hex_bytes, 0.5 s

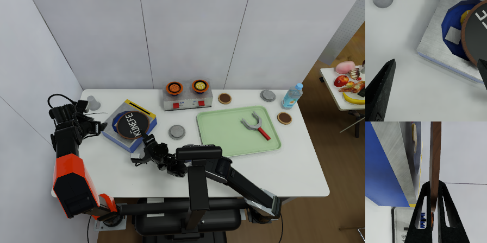R -166 848 474, -60 1 80, -2 -100 0, 5. L -349 760 465, 8 71 70, 99 0 -11, 89. Camera 955, 1 85 53, 100 -1 0

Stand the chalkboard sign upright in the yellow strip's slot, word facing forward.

54C9577A48029907F0FFF85796C8158AE8FD9ED0E9
